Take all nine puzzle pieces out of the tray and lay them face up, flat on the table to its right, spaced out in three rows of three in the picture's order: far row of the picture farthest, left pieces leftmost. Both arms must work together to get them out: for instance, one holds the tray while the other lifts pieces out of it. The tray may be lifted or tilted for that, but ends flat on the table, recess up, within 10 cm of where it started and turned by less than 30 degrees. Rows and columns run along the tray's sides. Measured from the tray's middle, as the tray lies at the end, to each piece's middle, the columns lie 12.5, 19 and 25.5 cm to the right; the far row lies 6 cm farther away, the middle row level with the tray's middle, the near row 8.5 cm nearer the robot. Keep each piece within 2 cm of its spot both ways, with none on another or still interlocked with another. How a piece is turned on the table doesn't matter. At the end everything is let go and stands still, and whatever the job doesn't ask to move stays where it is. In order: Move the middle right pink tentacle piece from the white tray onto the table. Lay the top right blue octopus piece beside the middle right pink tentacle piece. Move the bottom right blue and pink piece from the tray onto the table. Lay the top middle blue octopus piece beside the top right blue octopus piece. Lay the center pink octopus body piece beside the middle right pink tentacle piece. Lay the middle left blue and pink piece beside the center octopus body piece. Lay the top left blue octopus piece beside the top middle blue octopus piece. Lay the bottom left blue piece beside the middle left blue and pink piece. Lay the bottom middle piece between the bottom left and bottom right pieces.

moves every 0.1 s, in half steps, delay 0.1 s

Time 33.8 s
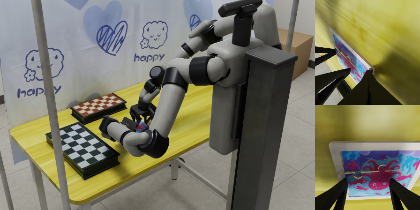C529 R481740633484598513424495436055e556634642 L474741614528566570453573450000e497683514

R488484508 L515540476488500498500
R492488501 L515540476488500498500
R494488495 L515540476488500498500
R498490493 L515540476488500498500
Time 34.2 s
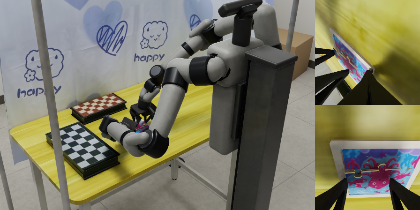C529 R481739632484598512424496435055e557633642 L474741614528566570453573450000e497683514

R498492493 L515540476488500498500
R497496495 L515540476488500498500
R494498501 L515540476488500498500
R495500509 L515540476488500498500
